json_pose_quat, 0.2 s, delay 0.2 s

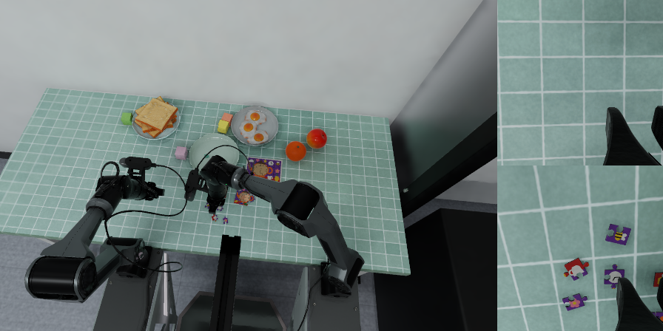R 204 78 41, 0 2 -100, 100 -10 0, 25. L 194 300 81, 34 0 -94, -1 -100 0, 27. Camera -153 -37 979, 46 3 -89, 9 -100 2
{"right": {"position": [0.204, 0.078, 0.041], "rotation": [0.008, -0.741, -0.672, -0.008], "gripper": 0.025}, "left": {"position": [0.194, 0.300, 0.081], "rotation": [0.000, 0.985, -0.007, 0.171], "gripper": 0.027}}

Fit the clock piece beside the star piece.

{"right": {"position": [0.196, 0.076, 0.029], "rotation": [0.001, -0.739, -0.673, -0.003]}, "left": {"gripper": 0.028}}
